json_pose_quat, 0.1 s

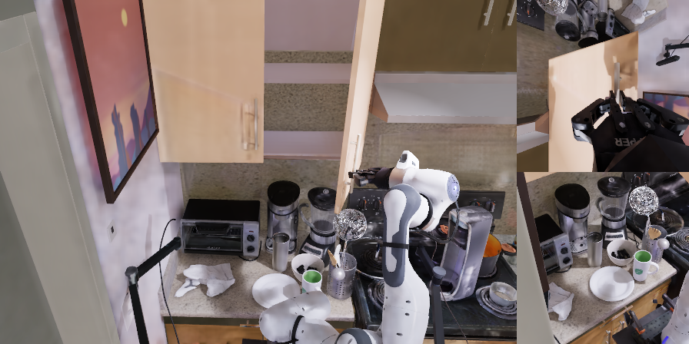R 246 -175 733, 71 63 -32, -66 75 0, 13. Camera -934 46 1397, 87 7 -49, 8 -100 0
{"arm": {"position": [0.246, -0.175, 0.733], "rotation": [0.548, -0.287, 0.759, 0.206], "gripper": 0.013}}

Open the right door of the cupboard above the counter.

{"arm": {"position": [0.246, -0.180, 0.732], "rotation": [0.534, -0.299, 0.762, 0.209], "gripper": 0.003}}
